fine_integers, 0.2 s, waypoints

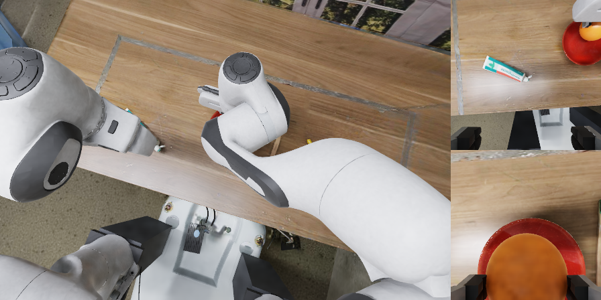R 514 37 129, -1 -1 -100, 0 -100 0, 63. L 328 246 313, -3 -2 -100, -1 -100 2, 78. Camera 291 -10 865, 16 5 -99, 34 -94 0
51429,3747,12907,31366,14,-105,6304,32844,24587,31305,31242,-96,-406,7800

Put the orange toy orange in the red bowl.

51425,3862,12067,31426,15,-91,5771,32840,24586,31301,31242,-96,-408,7800
